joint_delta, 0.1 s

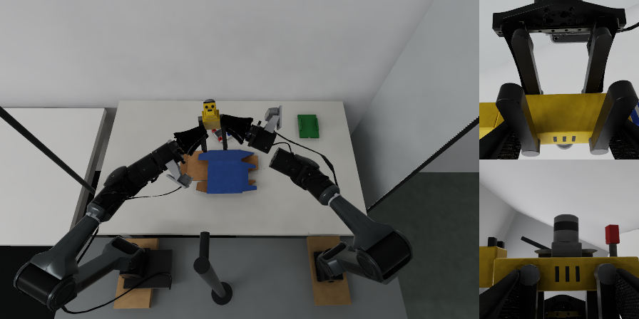R joints 30 76 -53 -49 -46 114, 265 16 422, 33 92 20, 42 5 -91, 70. L joints -26 55 -43 59 -40 53, 239 79 415, 55 -81 19, 42 8 -90, 68. Camera -160 -27 1014, 48 1 -88, 3 -100 0

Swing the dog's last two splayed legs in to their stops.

R500500500500501499522 L492500501496502505473
